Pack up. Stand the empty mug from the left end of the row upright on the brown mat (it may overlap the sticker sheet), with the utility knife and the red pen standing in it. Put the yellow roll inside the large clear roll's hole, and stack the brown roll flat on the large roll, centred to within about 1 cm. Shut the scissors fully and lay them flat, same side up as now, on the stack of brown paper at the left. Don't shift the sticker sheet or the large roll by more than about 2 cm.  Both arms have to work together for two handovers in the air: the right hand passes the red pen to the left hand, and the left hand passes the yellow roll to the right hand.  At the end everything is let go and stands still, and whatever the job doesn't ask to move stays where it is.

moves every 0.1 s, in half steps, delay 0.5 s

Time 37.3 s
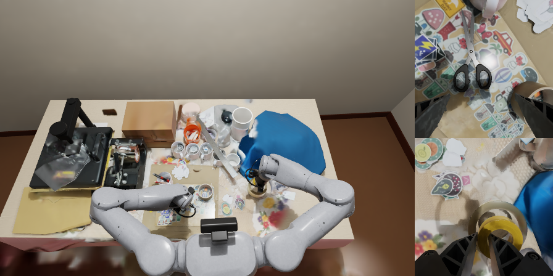C559 R562818367492600500520501598012e613715316 L466827347495598519560488579082e403723313

Le496514493
L503502497
hold
hold
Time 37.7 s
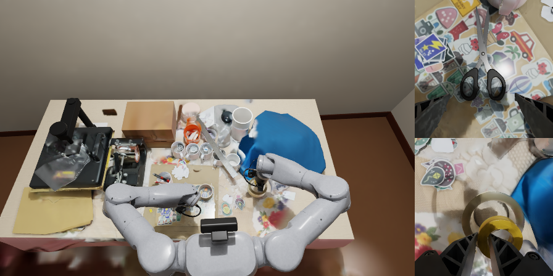C559 R564820368499600500520500598012e611715320 L464834346483598512556500583082e409731319

hold
hold
R500510500 L500504503
R501518501 L497508503
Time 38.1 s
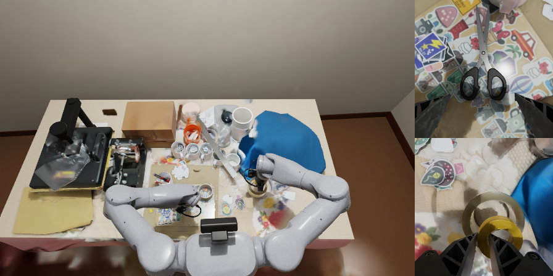C559 R565820368500600500520500598012e611715320 L464834346483598511556500583082e409733318

R501534499 L497520503
R500544500 L496530504e497538483
R500554500 L496536501e499544482
R500556503 L497538494
R500554503 L499526496
R500550503e477518523 L503516497
R499540501e479512518 L503508500
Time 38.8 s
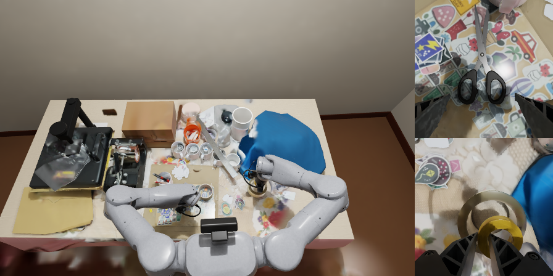C559 R565825369500600501520499598012e610717321 L464837347483598512556500583082e409734318

R501532501 L501504499e497514492
R499522501 Le496514490
R499514499 L500502497
R499506499
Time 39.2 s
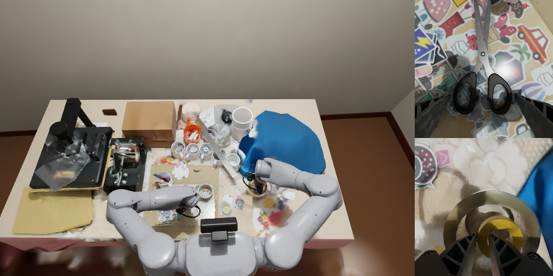C559 R565835370500600500520500598012e607722324 L463842347483598511555500583082e409740316

hold
hold
hold
hold
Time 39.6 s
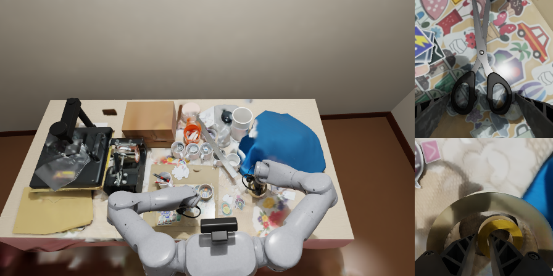C559 R566841370500600500520500598012e604724327 L464843347483598511556500583082e409742315

hold
R500500500500500500514 L499500499500500500460
R500500500500500500507 L500500500500500500460
R500500500500500500505 L501500499500500500460
L501500499500500500460
L501500499500500500460
L501500499500500500460
